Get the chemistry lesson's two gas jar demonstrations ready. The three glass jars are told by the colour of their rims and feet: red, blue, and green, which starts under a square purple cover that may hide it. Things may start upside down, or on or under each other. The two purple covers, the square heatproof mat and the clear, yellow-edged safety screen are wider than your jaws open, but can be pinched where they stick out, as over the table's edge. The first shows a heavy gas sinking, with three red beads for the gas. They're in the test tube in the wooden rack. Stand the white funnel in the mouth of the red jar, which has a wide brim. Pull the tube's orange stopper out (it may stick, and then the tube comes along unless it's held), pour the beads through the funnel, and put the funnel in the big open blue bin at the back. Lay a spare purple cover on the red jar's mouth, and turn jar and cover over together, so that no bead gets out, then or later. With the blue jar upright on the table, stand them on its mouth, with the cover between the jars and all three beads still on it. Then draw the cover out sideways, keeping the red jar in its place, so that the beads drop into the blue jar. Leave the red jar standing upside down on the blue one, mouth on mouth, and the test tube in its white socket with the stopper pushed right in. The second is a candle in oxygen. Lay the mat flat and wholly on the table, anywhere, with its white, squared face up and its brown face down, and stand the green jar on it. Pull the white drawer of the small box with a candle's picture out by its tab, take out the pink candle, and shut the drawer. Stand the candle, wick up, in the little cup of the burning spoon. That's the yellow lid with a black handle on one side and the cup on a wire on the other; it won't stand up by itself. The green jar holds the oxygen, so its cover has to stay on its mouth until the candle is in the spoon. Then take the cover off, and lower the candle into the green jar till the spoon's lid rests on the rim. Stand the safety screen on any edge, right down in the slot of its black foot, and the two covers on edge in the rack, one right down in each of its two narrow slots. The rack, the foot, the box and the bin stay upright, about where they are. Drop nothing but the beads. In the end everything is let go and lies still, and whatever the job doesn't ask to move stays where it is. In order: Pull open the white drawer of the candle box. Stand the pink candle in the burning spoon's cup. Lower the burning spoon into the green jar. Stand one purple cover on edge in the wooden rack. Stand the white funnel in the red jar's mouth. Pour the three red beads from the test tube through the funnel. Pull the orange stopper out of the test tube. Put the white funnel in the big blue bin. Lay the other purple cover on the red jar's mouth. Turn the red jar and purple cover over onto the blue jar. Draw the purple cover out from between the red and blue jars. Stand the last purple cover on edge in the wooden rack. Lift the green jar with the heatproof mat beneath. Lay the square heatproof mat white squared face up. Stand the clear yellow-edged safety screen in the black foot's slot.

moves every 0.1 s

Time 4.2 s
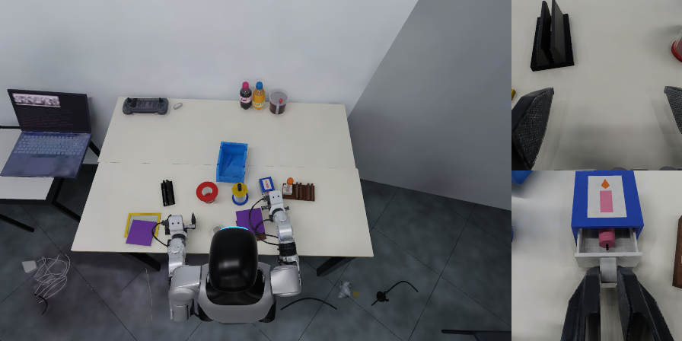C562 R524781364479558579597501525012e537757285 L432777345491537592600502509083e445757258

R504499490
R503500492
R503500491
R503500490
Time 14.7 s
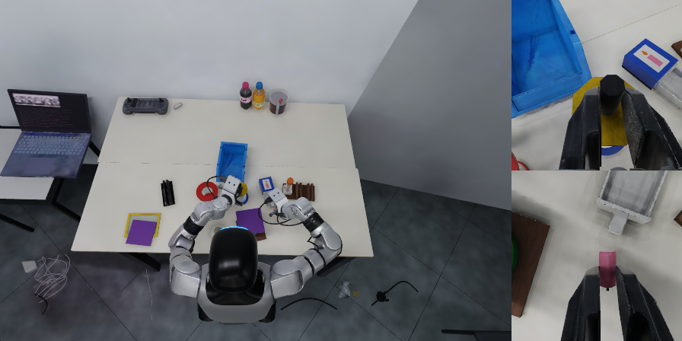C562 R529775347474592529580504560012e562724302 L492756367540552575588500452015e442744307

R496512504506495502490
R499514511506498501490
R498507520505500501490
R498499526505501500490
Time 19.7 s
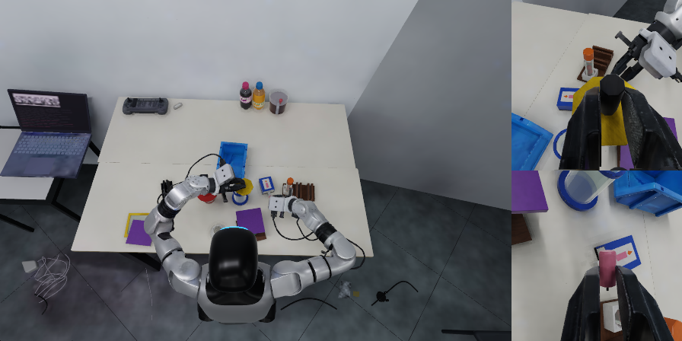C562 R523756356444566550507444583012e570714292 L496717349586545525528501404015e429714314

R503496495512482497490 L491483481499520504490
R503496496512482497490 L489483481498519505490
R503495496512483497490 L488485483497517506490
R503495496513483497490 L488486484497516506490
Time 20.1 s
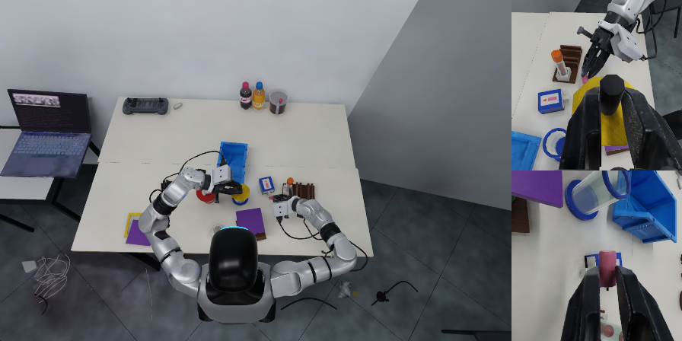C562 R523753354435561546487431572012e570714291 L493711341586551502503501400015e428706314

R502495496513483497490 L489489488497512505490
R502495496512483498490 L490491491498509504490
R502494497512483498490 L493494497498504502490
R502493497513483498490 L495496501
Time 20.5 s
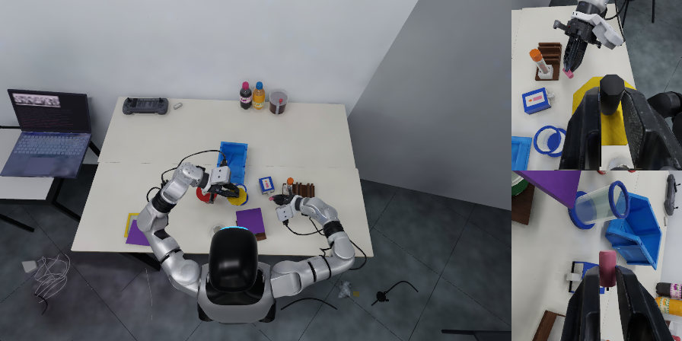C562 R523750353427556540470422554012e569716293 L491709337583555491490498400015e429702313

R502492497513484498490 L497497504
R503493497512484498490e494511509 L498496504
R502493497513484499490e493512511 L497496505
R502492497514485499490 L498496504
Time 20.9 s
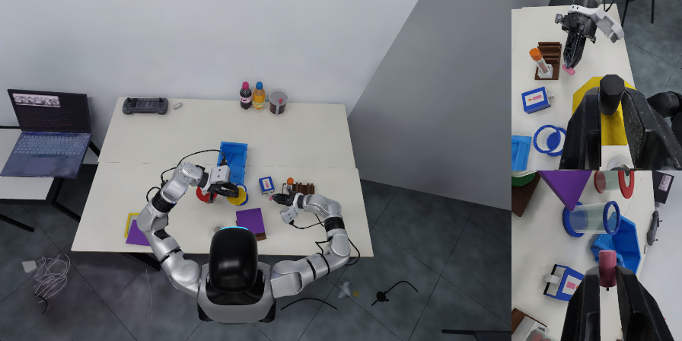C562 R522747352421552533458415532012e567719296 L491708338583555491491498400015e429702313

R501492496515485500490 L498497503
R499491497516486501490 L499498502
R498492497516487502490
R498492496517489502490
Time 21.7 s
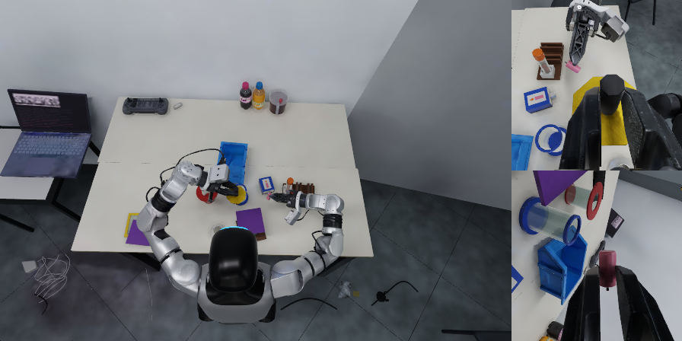C562 R519739349409533526461410480012e564724300 L490708338584554492492498400015e429702313

R493492497520491505490
R490494495519490506490
R491493496519491506490
R491492496519491506490
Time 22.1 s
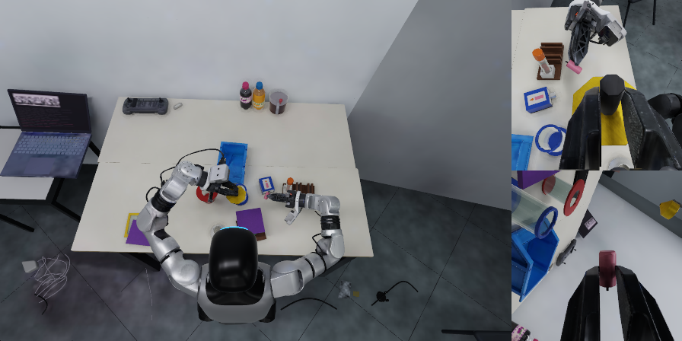C562 R516736348405521522470416455012e565725299 L490708338584554492492498400015e429702313

R490491496520491506490
R490491495520490506490
R490493495520490507490
R490493495519490507490e500499500 Le497497497
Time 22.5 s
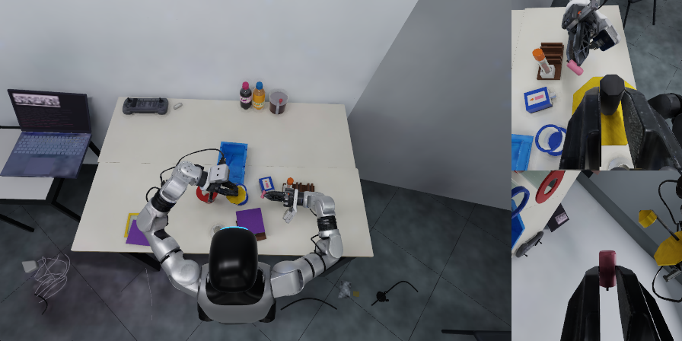C562 R513732347402510515482428433012e564726299 L490708338583555492492498400015e429702313

R491493495519490506490e500497501 Le497496497
R491493494519490506490
R490491495519490508490 L501502499
R491492496520491507490
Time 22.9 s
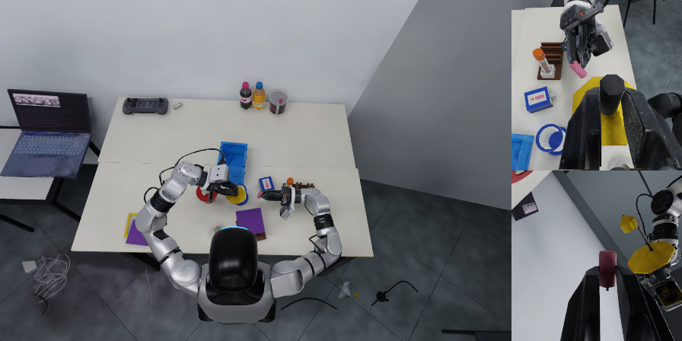C562 R509728345400501504496445416012e563726300 L490708338583555492492498400015e428701313

R492492496520491507490e496499507
R492492496520491506490e496496508
R492492495519491507490
R492492495518491508490
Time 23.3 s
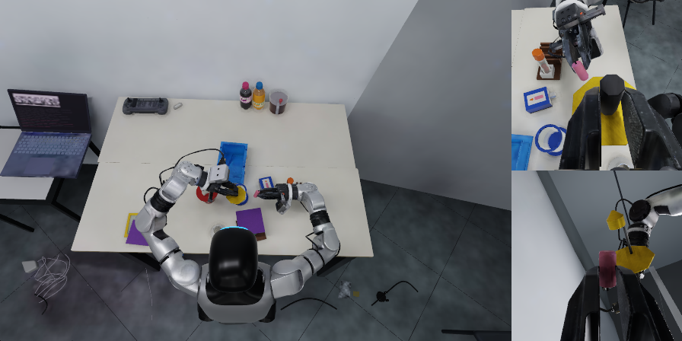C562 R506725344400494493509468406012e561725303 L490708338583554492492498400015e428701313

R492492496519490507490
R493493497518491506490
R496497498513494504490e495494508
R496499497508496503490e499492504
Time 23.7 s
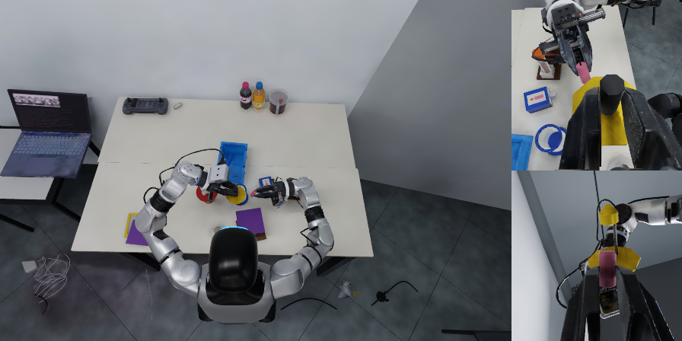C562 R504722343402492481520488403012e558726307 L490708338583554492492498400015e428701313

R495499497506497503490
R493499497505497504490
R493497497506497504490
R493497498505497504490
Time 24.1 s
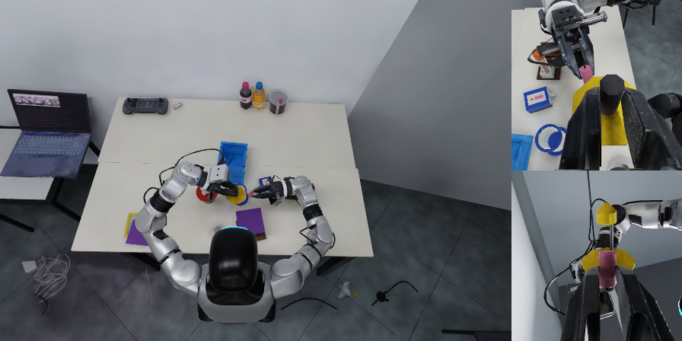C562 R502721342403491477523496403012e557724308 L490708338583554492492498400015e428701313

R496499499503498503490e499495503
Re501494501
hold
hold
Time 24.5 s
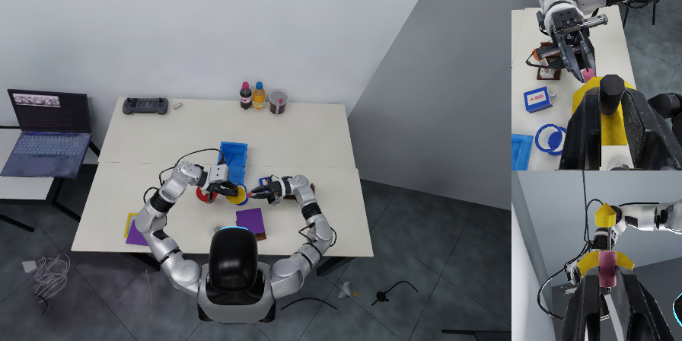C562 R501721342404491475526498403012e557723309 L490708338583554492492498400015e428701313

hold
hold
hold
R497500499
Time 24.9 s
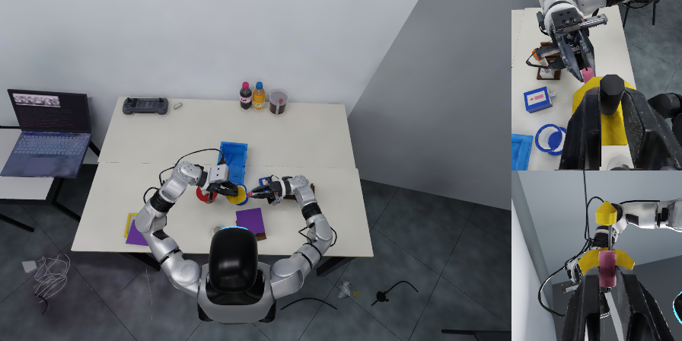C562 R501721342404490475525498403012e557723309 L490708338583554492492498400015e428701313

R493500498
R491500496
R491501496
R491501496e501493501
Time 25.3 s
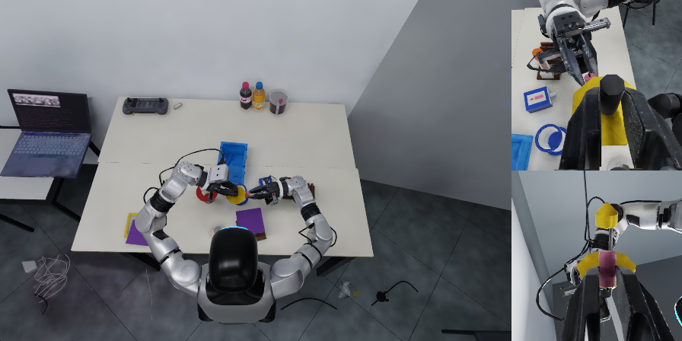C562 R499721341404490476525498403012e557723309 L490708338583554492492498400015e428701313

R491501497e501492502
R492501497
R495501498
R497500499
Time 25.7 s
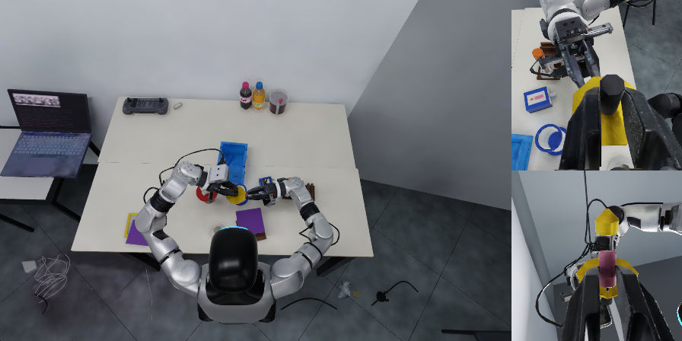C562 R497722341404490476525497403012e557721309 L490708338583554492492498400015e428701313

R498499499
R498499499
R499499499
R499498499
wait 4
R493499498
R487499496501500501490
R484499495
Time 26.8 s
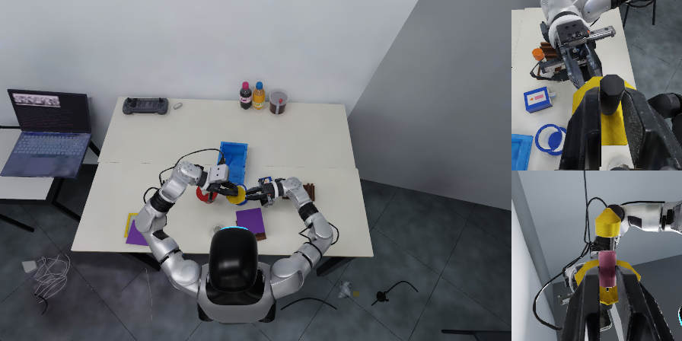C562 R494721340404489475525498403012e557721310 L490708338583554492492498400015e428701313

R485500495
R490505497
R494507498
R497509499
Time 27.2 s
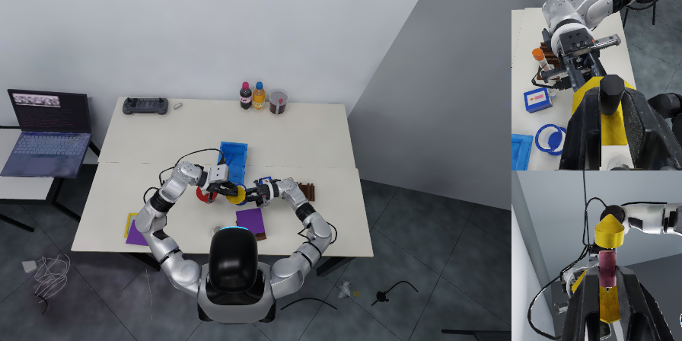C562 R491721339404488475525499403012e556722310 L490708338583554492492498400015e428701313

R499511500e499497501
R502511501e500495501
R504509502500501498490
R506506502500501497490
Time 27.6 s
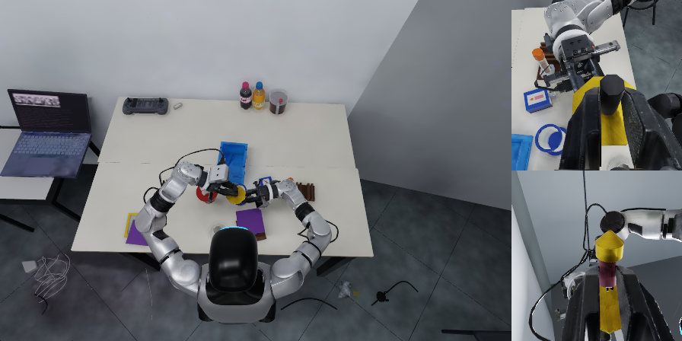C562 R490723339404490475525499403012e556721311 L490708338583554492492498400015e428701313

R506504502501501495490
R504503502502501493490
R502504501502501490490
R500506500503500487490
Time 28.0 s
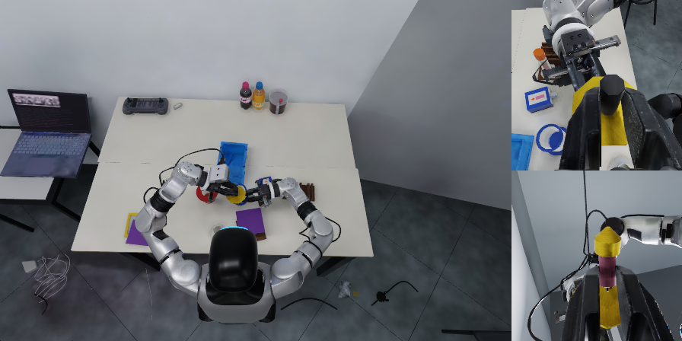C562 R491723339403497475525500403012e556718311 L490708338584554492492498400015e428701313

R499506499503500484490
R498507499503500483490e502477501
R498507499504501482490
R498509499503501482490
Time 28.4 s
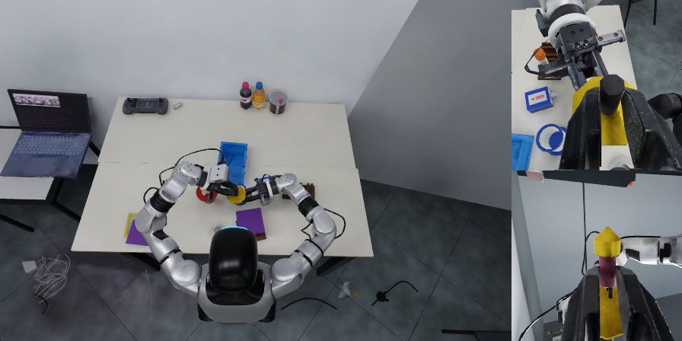C562 R490723338405517475526501403012e557710311 L490708338584554492492498400015e428701313

R499508500502502482490
R499507501502501484490
R500508501502501486490
R501508502501501491490e498488500
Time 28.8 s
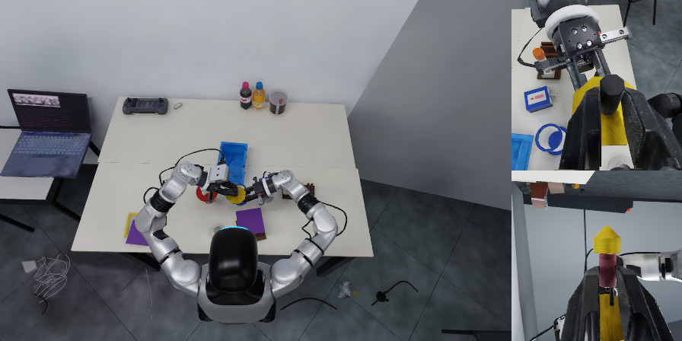C562 R489723338408532475526501403012e556705311 L490708338583555492492498400015e428701313

R502508501500502495490e499492499
R503508502498502497490
R503507502498502498490
R503507502
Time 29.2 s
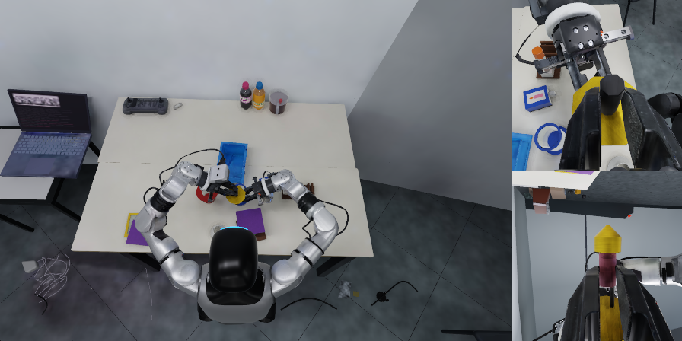C562 R489723338409534476526501403012e556703311 L490708338583555492492497400015e428701313

R503507502
R503507501
R503506501
R502505501
R502505501
R502504501
R502504501
R502504501
R502504501
R502504501
R502504501
R502504501
R502504501
R502504501
R502501501
R502497501
R502495501499500500490
R502494501499500502490
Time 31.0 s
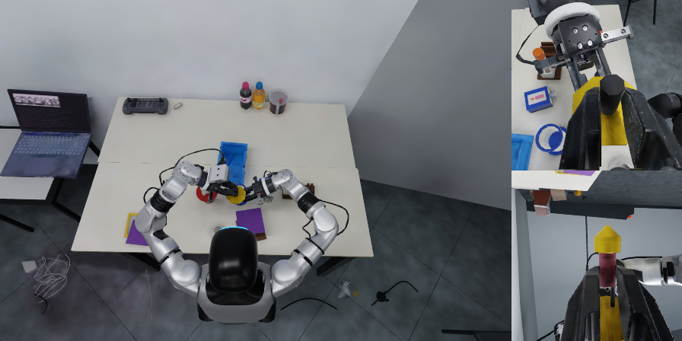C562 R489723338409534477525500403012e556702311 L490708338583555492492498400015e428701313

R502495501498500507490
R502496501497500510490
R500492501497500516490e501508500 L500502501
R500489502498500519490e500511501 L499503501
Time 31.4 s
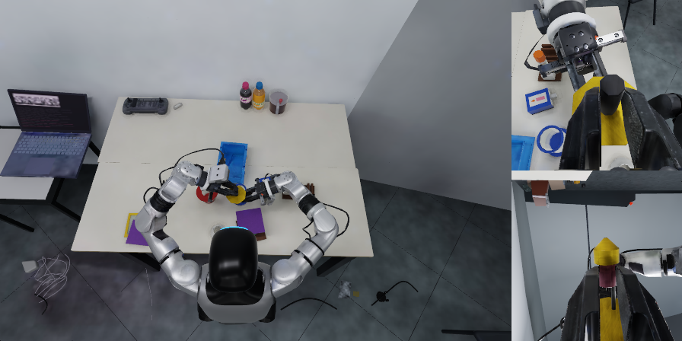C562 R491724338406525476524496403012e556706311 L490707338584554492491499400015e428701313

R501489502497500522490 L499503501
R501489502497500523490 L500503500
R501488502498500521490 L500503500
R502487502499500519490 L500503500
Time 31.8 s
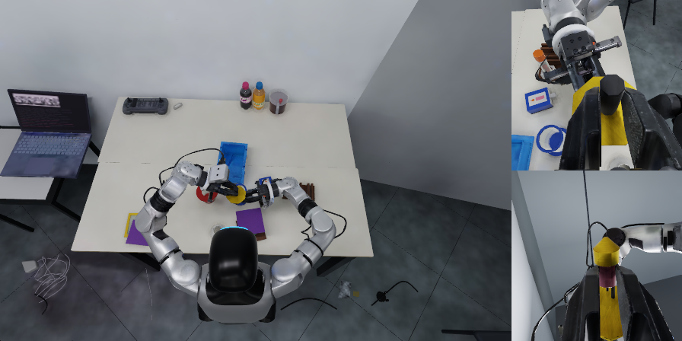C562 R491724339403501475525494403012e556712311 L490707338584554492492498400015e428701313

R502487502500500516490 L500502500
R502487503501500513490
R501487502503501509490
R501487502503501506490
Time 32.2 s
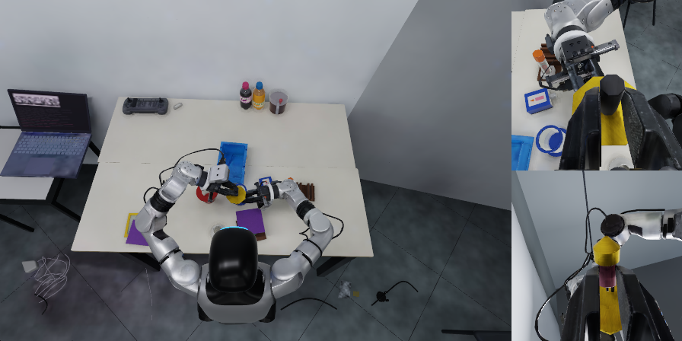C562 R491724339404491475525494403012e556715312 L490707338584554492491498400015e428701313

R501488502504501505490
R501488502503501504490
R501488502503501504490
R500491501502500503490
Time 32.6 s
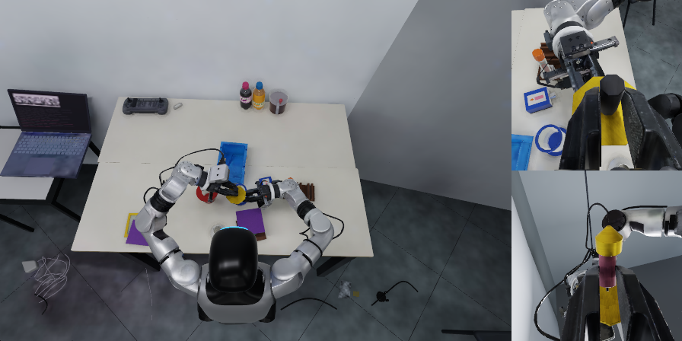C562 R492722339403489476524496403012e556715311 L490708338584554492492498400015e428701313

R499494501502500502490
R499496500
R499498500
hold
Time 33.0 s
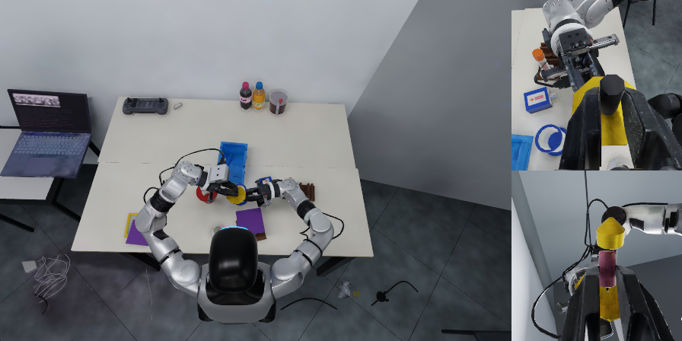C562 R492721339404489476524498403012e556715311 L490708338584554492492498400015e428701313

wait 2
R498500499
R497500497501500500490
R497502497
R498505497
R500509499
